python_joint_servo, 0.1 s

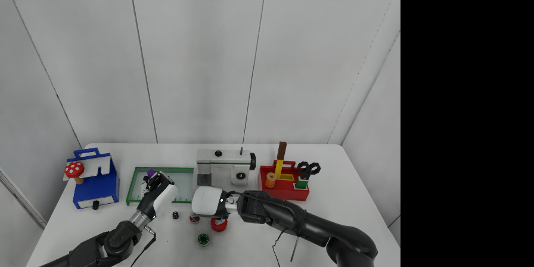R joints -51 -32 63 -3 -41 -12 29, 425 -11 55, -17 1 -99, 21 98 -3, 50, tips -62 116 175, -55 190 167, -41 122 106, -59 127 97, -85 124 93. L joints -31 42 -56 -19 135 -2 -29, 515 171 181, 88 47 -1, 47 -88 -1, 23, tips -6 130 184, -6 174 180, 5 124 115, 24 130 113, 45 130 116. Camera 9 5 828, 74 1 -67, 0 -100 -1
right.servo_j([-0.896, -0.557, 1.105, -0.044, -0.723, -0.208, 0.505])
right.gripper.move(0.050)
right.move_thumb(-0.062, 0.116, 0.175)
right.move_index(-0.055, 0.190, 0.167)
right.move_middle(-0.041, 0.122, 0.106)
right.move_ring(-0.059, 0.127, 0.097)
right.move_little(-0.085, 0.124, 0.093)
left.servo_j([-0.533, 0.736, -0.977, -0.337, 2.356, -0.036, -0.501])
left.gripper.move(0.023)
left.move_thumb(-0.006, 0.130, 0.184)
left.move_index(-0.006, 0.174, 0.180)
left.move_middle(0.005, 0.124, 0.115)
left.move_ring(0.024, 0.130, 0.113)
left.move_little(0.045, 0.130, 0.116)

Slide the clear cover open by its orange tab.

right.servo_j([-0.950, -0.581, 1.140, 0.020, -0.785, -0.261, 0.384])
right.gripper.move(0.039)
right.move_thumb(-0.061, 0.120, 0.175)
right.move_index(-0.055, 0.186, 0.167)
right.move_ring(-0.058, 0.127, 0.097)
left.gripper.move(0.000)
left.move_thumb(-0.006, 0.130, 0.185)
